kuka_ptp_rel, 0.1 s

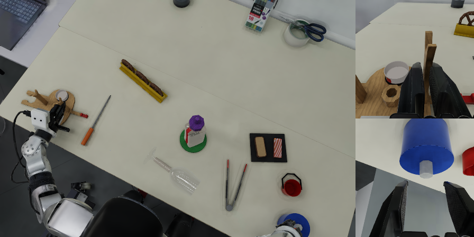R joints -60 -119 83 -31 -37 2 44, 215 -360 104, 40 -42 -82, 72 70 -1, 39. L joints 1 31 45 27 -24 -5 -43, 248 432 64, 98 14 -17, 14 -99 1, 6. Camera 106 -58 940, 29 14 -95, 45 -89 0

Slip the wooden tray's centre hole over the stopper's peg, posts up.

R: GRIP(40.4)
L: PTP_REL {A1 0.97, A2 0.11, A3 0.43, A4 -3.42, A5 -0.86, A6 2.83, A7 0.73}
L: GRIP(0.0)
